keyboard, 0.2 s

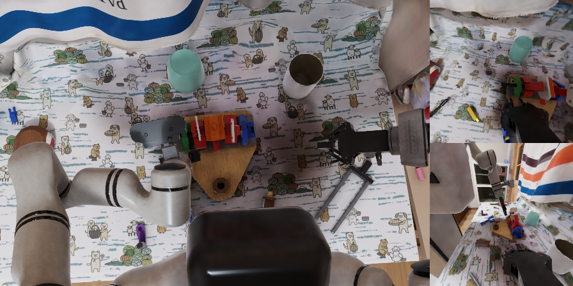R 229 817 162, -83 55 4, 2 -6 100, 0. L -78 880 153, -4 94 33, 98 -3 21, 22. Camera 964, 0 98 20, 100 0 0

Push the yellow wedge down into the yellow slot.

L> a27 f8 s26 k5 q9 l5 z2
